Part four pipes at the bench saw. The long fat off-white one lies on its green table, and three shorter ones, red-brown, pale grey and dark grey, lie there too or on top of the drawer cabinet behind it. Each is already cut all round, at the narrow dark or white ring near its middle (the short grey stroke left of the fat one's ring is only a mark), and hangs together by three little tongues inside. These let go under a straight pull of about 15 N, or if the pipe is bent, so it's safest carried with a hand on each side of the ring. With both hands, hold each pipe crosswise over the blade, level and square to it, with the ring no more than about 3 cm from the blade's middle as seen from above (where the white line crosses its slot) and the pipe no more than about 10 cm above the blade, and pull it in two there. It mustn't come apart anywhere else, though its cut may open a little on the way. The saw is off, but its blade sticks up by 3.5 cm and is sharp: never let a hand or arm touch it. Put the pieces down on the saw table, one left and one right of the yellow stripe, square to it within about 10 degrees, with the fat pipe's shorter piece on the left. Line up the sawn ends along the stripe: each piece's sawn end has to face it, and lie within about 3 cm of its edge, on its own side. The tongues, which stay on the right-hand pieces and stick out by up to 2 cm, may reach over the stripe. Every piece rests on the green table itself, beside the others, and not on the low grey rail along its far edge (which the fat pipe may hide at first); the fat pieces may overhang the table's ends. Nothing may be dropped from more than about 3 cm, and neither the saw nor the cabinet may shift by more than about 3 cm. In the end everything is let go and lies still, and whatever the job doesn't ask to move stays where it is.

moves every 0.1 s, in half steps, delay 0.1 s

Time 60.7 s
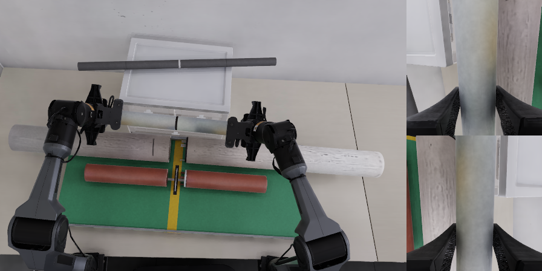C567 R547723351480588543507458590043 L446720358508591541493542410042

R495536438492496503490 L498540432491498501490
R496540443492496503490 L498544435491498501490
R495540446493496504490 L499546436493498500490
R494542447493496504490 L498546439493498500490
R495544448493496504490 L498548439493498500490
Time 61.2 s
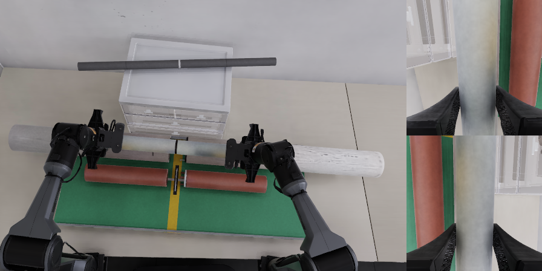C567 R547736335479592533506468594043 L446733341507595531494532405042

R495544448492496503490 L498548442493498500490
R494532461495496503490 L499538455496498501490
R494530466495498503490 L498534461496498501490
R495530467495498503490 L498534461496498501490
R521528470492500496490 L472524475497496507490
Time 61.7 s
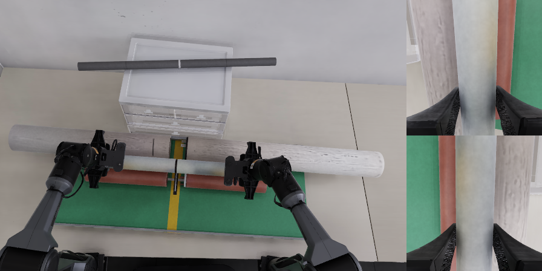C567 R547746325478594526505475597043 L445743330506597525495525403042

R546524475490502488490 L448512491499494513490
R545512485492502488490 L452500503503494512490
R558514486490504485490 L438498505503492515490
R573518483488504482490 L422498506502492518490
R571516484489504483490 L425498506502492518490
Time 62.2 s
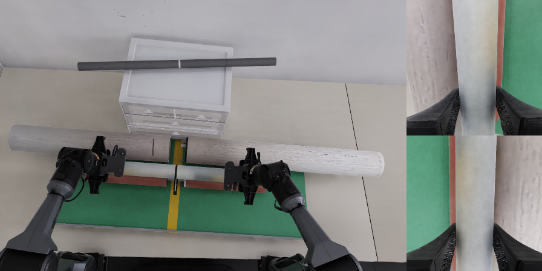C567 R548748323478595524507477597043 L445745328506597523496523403042

R570516483491502482490 L424500505502492518490
R549506487493496486490 L443500501502496513490
R518494495499492496490 L480498499501500502490
R504488499503492501490 L496496498501502497490
R495482503506490506490 L505496497501504494490
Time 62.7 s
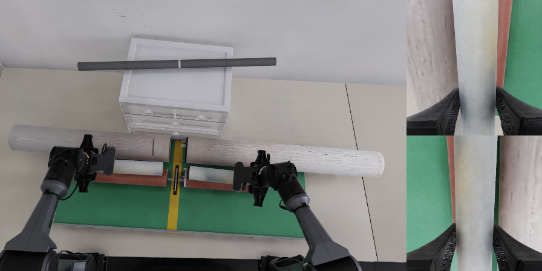C567 R557751321486597520509481598043 L435745329497597524497524403042

R491480504507490507490 L511494498500504493490
R487478509508490509490 L512494497502504492490
R485476510509492511490 L512494497502502492490
R485476514512492511490 L512494497501502490490
R485474514512492511490 L513494498501502490490
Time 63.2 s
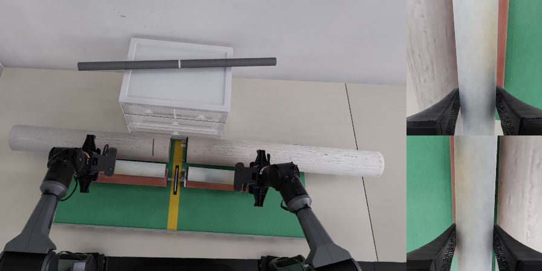C567 R555749322481596522508479597043 L438744329503597525495525403042

R487476513511492510490 L511494498500502493490
R492480510509494506490 L503494498
R496484508507494503490 L499494498
R497484507506496501490 L499494498
R497486507506496501490 L499496498
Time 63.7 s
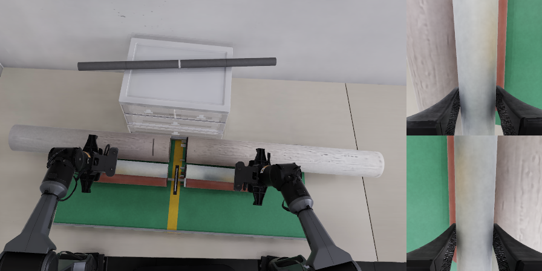C567 R554748323477594524508477597043 L440744329505597525494525403042

R497486507506494501490 L499496498
R497486507506496501490 L497496499
R497488507 L497496499
R499490506
R499494503
hold
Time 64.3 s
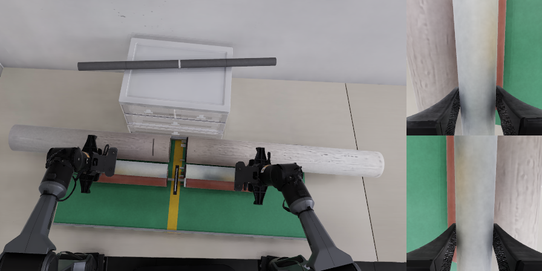C567 R554746323476594526506475597043 L439744329506597524495525403042

hold
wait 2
R499510472494500502490 L500510471494500499490
R496522443487500502490 L498522442488500500490
R496530428484500501490 L497528430484500501490
R496538414478498500490 L496534421481500500490
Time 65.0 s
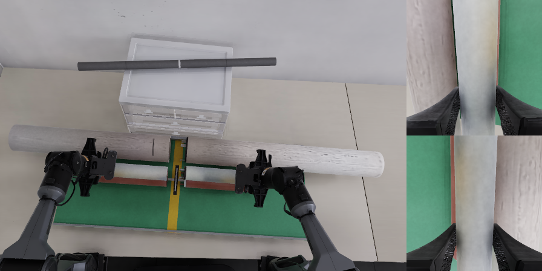C567 R553747318476594524506477597043 L439745323506597522495522403042

R496540410477500501490 L496536417479500502490
R495540405476500499490 L496538410479500502490
R495532427480500499490 L497530433484500501490
R497534426480500499490 L495530431484500501490
R497538423481500500490 L494534430482500502490
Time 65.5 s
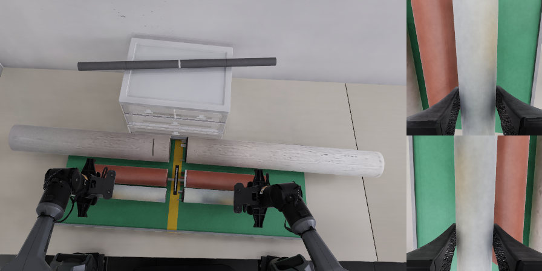C567 R552752305475596514505486599043 L439750310506599512495513401042

R497540416478502500490 L494536422481500503490
R497536426480500499490 L495532431482500502490
R499538443484502498490 L495536448487500502490
R500540460487502499490 L493538464489500502490
R501540468490500499490 L495538474492500503490
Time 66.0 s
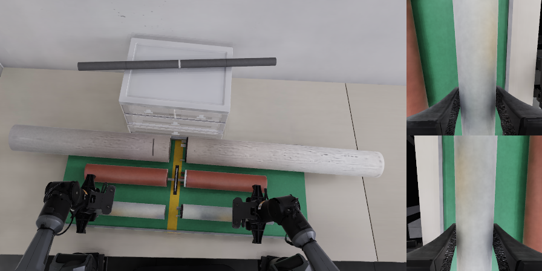C567 R552758292475597505506496600043 L438756297506600502495502400042

R499536477493500500490 L496534483
R501532480494500499490 L496530486
R501532480493498497490 L496528486
R501530480493498497490 L497528485
R501530480492498498490 L497526485494502502490
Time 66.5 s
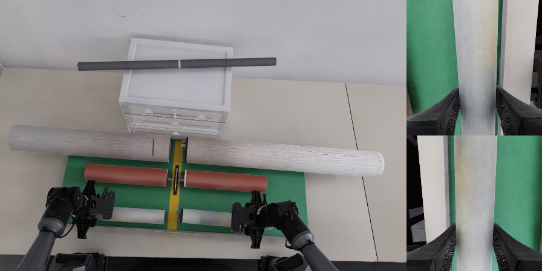C567 R551762290474596505507497600043 L438760295505600502496502400042

R503530479492498498490 L497526485494502502490
R502526482493498497490 L498522487494502502490
R503522483493498497490 L500518488494502502490
R503518486493498497490 L499514491
R504516488493498497490 L499512491
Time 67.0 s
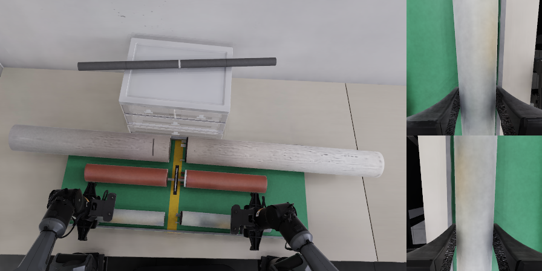C567 R551764289474596504507497600043 L438762294505600501496501400042

R503516486493498497490 L499512491
R503516486493498497490 L499512491
R504512488493500497490 L499508491
R505510489496500498514 L498506494497500499514
R505508489496500498512 L498506494497500499513
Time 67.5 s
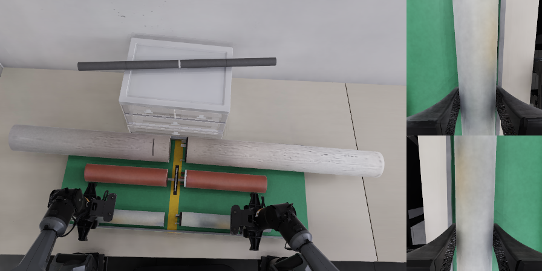C567 R551765288474596504506498600043 L438763294505600500496501400043

R504504492496500498510 L499504496498500501511
R500500500
hold
hold
R499496503
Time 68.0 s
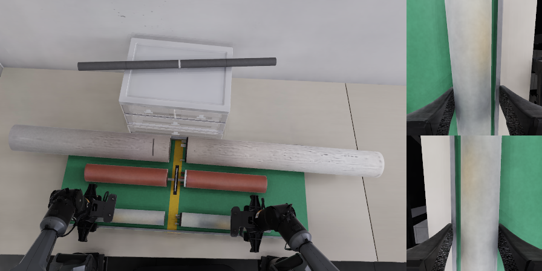C567 R551766287475597502506500600053 L438764293505600499495500400054

R499496503
R499498503
R501498504
R501498504
hold
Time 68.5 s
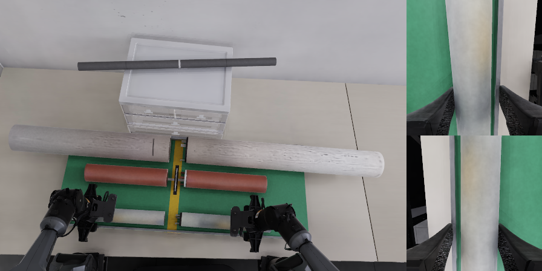C567 R551766287474597502506499600053 L438764293505600499496499400054

hold
hold
hold
R500472500 L498472501
R500444500 L498444501
R500430507500500500500 L499428510502500499500
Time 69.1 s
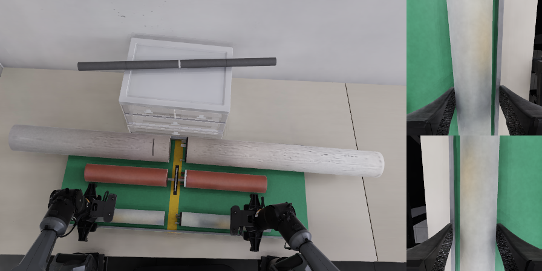C567 R551763288475597502506499600053 L438761294505600500495501400054

R502428513503500501500 L500426514502500499500
R505442533507500500500 L499438532507498500500
R506452546512500500500 L498450544512498500500
R507464565516500499500 L499462560514498500500
R506474575516498499500 L500470569516498499500
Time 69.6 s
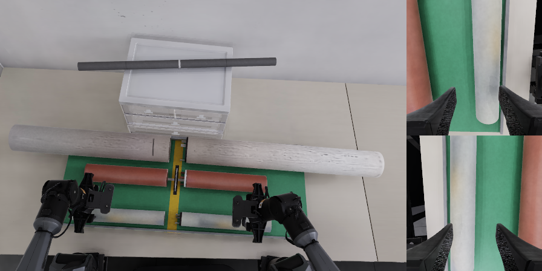C567 R551750296474596509506492600053 L438749301505600507495507400054

R505486559512498500500 L500480558512498500500
R504488564513498498500 L498482563513496498500
R505486576516498499500 L500482572515496497500
R505482588519498500500 L499480582518496498500
R504482590519498500500 L501478585518496498500
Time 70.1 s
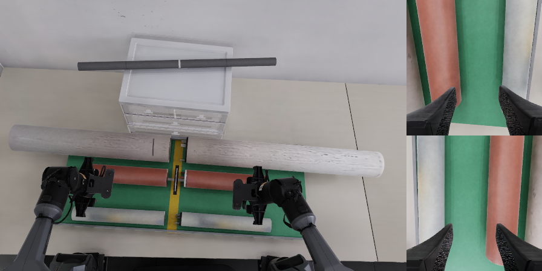C567 R552748308475596514504487599053 L438746312505599514496514401054

R504480590519498500500 L501478585518496498500
R504480593519498500500 L502476587515496497500
R503484567514498500500 L501482564512498497500
R505482566512500500500 L501480564512496497500
R505480573512500500500 L501478571512496497500
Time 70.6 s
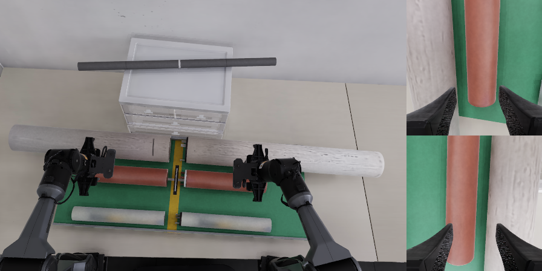C567 R552745326475594524502476597053 L439743328505597523497524403054

R506476585514500500500 L502472583512496497500
R506482563512498500500 L501478564511496498500
R505478566512498500500 L501476564511496498500
R505474573512498500500 L500472569512496497500
R504470583513498501500 L499468579514496496500
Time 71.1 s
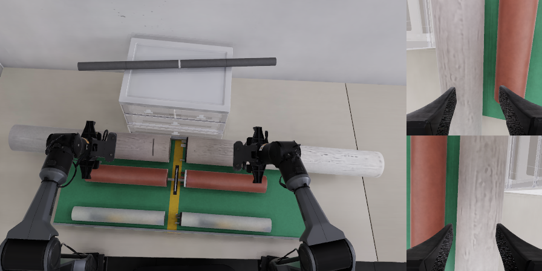C567 R552741342475592530501469595053 L439739342505595530498530405054

R505478559510500501500 L499474560511496498500
R506478556508500502500 L501474559511496498500
R504474564510498501500 L501470567512496497500
R505468576513498501500 L500464577515496497500
R505474554510498501500 L500472558511496498500
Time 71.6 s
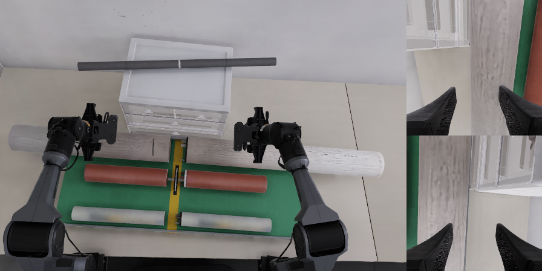C567 R552736356475590536500462593053 L439734353505593536499536407054

R505472554510498501500 L500468555513496498500
R505466562513498501500 L499464560516496499500
R505460573516498502500 L500456572519496500500
R506470553513498501500 L499466556516496499500
R506458568518498502495 L502454568523496499495
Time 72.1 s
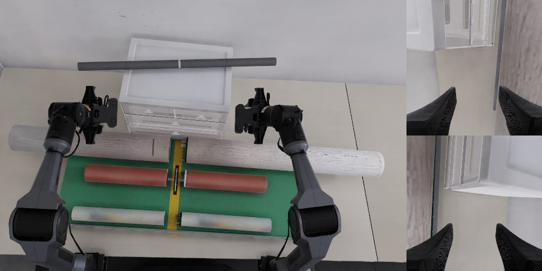C567 R553730371475586545498453588053 L440728367505589545501545411054

R509444590526496502495 L504440583531494499495
R510426610538496504500 L508422600540494500500
R511420615543494503500 L509416604546494501500
R512418617548494504500 L508416600549494501500
R512418617551494505500 L509418597550494500500
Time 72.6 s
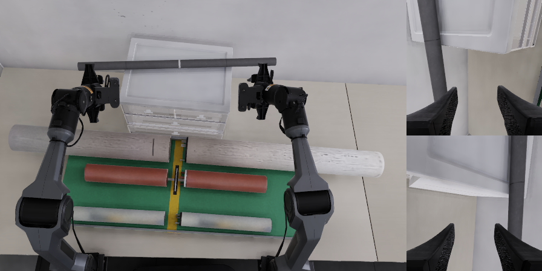C567 R554719390472575560496437577049 L441717383503578563503563422050

R510442577535498503500 L505442566536494500500
R506464539519500504500 L501464535521496498500
R503480512509500503500 L500480514509498499500
R503484505507500503500 L500484507506500498500
R505484504 L500484507
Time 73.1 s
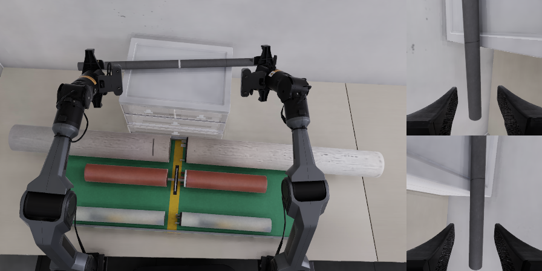C567 R554713402470564571494425565049 L442711392501566575504575434050

R505486504 L500486507
R504488502 L499488506
R503490501 L499492503
R502492499 L498496501
R501494497
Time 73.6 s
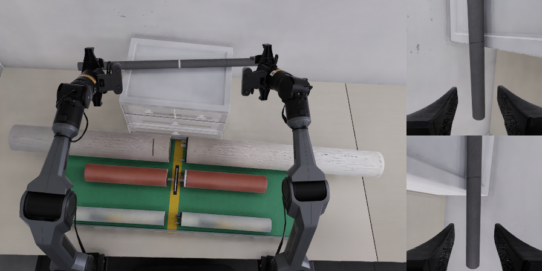C567 R555712403470562572495423564049 L442709393501565576505576435050

R499496498
R499496498
hold
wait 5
R498520518 L498518518
R495536532 L496534534
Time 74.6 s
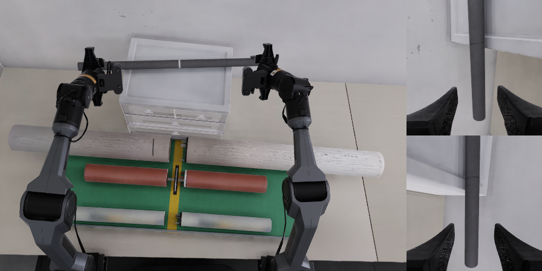C567 R555711403470562572495423564049 L442709393502564577504577436050

R494546542 L494542542
R494540535 L492536532
R492532532 L494528528
R493524529 L495520525
R493522526 L497518524
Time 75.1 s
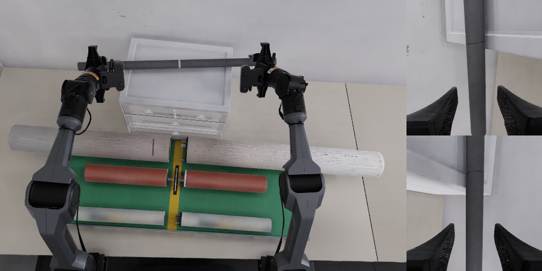C567 R555717410470562573496423564049 L442716400502564577504576436050

R494524523 L496518519
R493522519 L497518517
R494522516 L497516517
R493522514 L497514517
R494522513 L495514515
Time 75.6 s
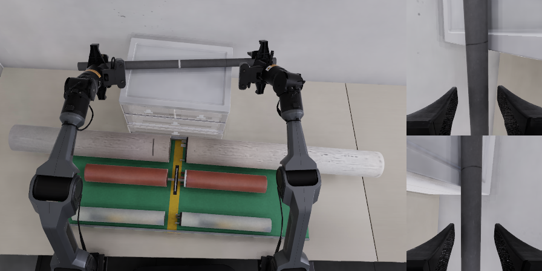C567 R555720414470561574496422562049 L442719404502564577504576436050

R495522511 L496512512
R494520506 L496508508
R495516503 L495506503
R496514501 L496504501
R496512501 L496504501
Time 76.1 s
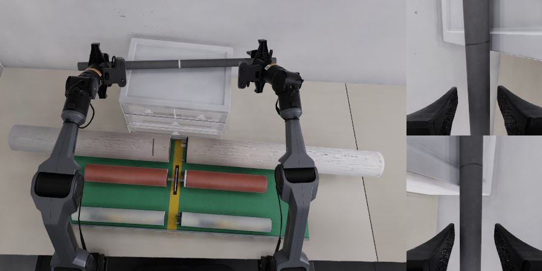C567 R555721415469561573496422563049 L442720405502564577504576436050

R496514501 L498504501
R496514501
R497512499
R497508499
R500502500500500500460 L500500500500500500460
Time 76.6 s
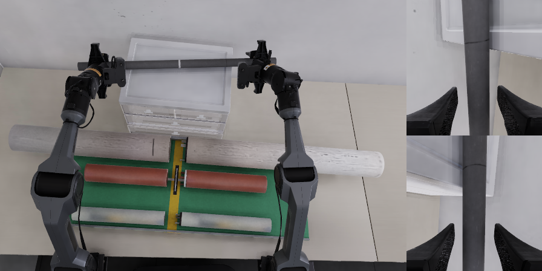C567 R554722415469562572495423564049 L442721405502564576504576436050

R500500500500500500460 L500500500500500500460
R500500500500500500466 L500500500500500500465
R500500500500500500473 L500498500501500502474
R500500500500500500473 L500500500501500502474
R500500500500500500473 L500500500500500500474
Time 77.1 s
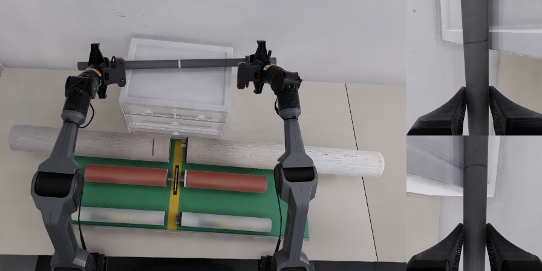C567 R554723415469562572495423564027 L442721405502565576505576435027

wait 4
R500482481497502499490 L499482484
R500464464 L499462469497500499490
R500460438493504500490 L498460446493502500490
R499460419491504501490 L500460431491504501490
R498466417493502500490 L499468429492504498490
R498474417493502500490 L499478426492504498490
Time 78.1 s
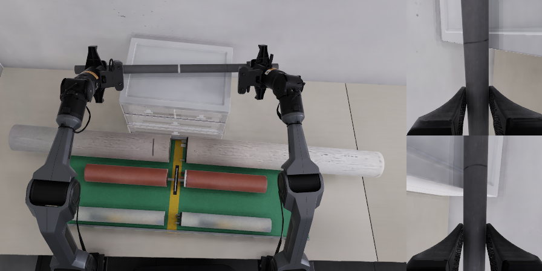C567 R554718404471567569496428569027 L442716396503568573503573432027

R497478416493502500490 L498484425490502499490
R499480412493504500490 L496484421489502498490
R501482440 L497486445492502498490
R501484440496502501490 L499490443492502498490
R500490431493502500490 L498496435489502498490
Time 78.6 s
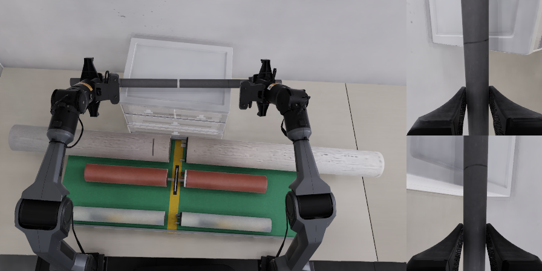C567 R554716389472571565498432573027 L441713384504572569502569428027

R499494415490502499490 L499500422487502499490
R499492436494502499490 L499500441489502498490
R498498435493502500490 L499506441489502498490
R499506426493504500490 L499512433487502499490
R501512413488504500490 L498518420484502498490
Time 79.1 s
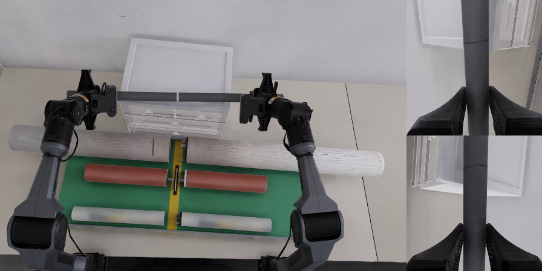C567 R554716375474575561499437578027 L441713372505576564501564423027

R500506438493502500490 L499512441489502498490
R499512441493502500490 L499518443489502498490
R498522432491502501490 L500526438487502499490
R499530419488504500490 L500534428484504498490
R500520442493502500490 L498524446487502499490
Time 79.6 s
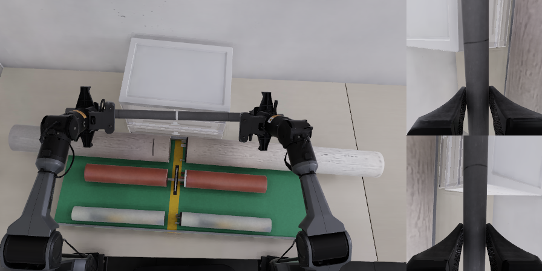C567 R554720360475580555500444583027 L441717359506582558500558418027

R500522445493502500490 L498528449489502498490
R498532439491502501490 L499538443487502499490
R500542428488504500490 L500548435484502498490
R500530450493502500490 L500534452489502498490
R501532451494504502490 L499536455490502499490
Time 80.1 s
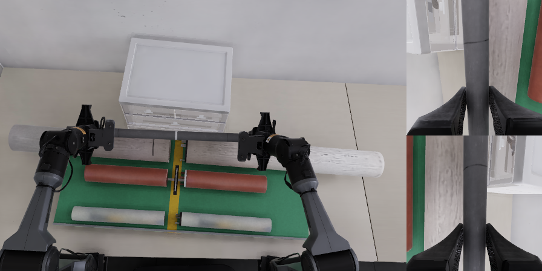C567 R554728347476585548502451587027 L441725348507586550498550413027

R498538446494504502490 L499542451488502500490
R499548436491504501490 L499552443486502500490
R499534455494502502490 L500538460490502499490
R500534457496502501490 L500540460490502499490
R500540452496502501490 L500546457489502498490
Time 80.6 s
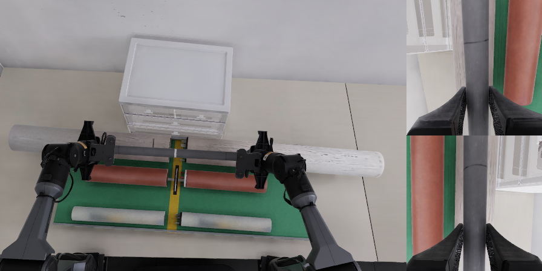C567 R553737334476588541503459591027 L440734338507590542496542409027

R500542452494502502490 L499546455489502498490
R501542454493502500490 L498546456489502498490
R499542455494502502490 L499546458490502499490
R523538466494504494490 L474528479496498505490
R543530479495506489490 L454512499504494509490
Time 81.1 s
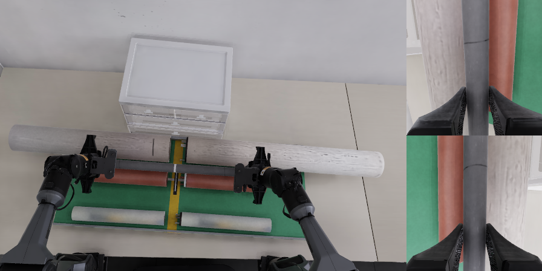C567 R553746325477591535505465594027 L440743330508593535495536407027

R541518490497506488490 L454500511507492510490
R554520491496506486490 L443496516509490513490
R566524488493506483490 L430496517508488516490
R566524488493506483490 L431496515508488516490
R562522485493504483490 L434498512507492514490
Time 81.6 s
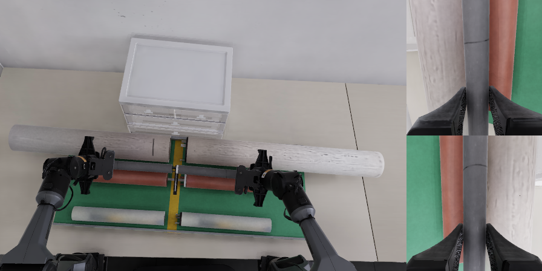C567 R557748324480592534507467594027 L436744331505592538496538408027

R533512488497498492490 L469500504502496506490
R511502495 L492502496497502499490
R501498494501496502490 L503504491495504496490
R495494496502496506490 L513504487494506494490
R493492497503494508490 L519504485492506491490
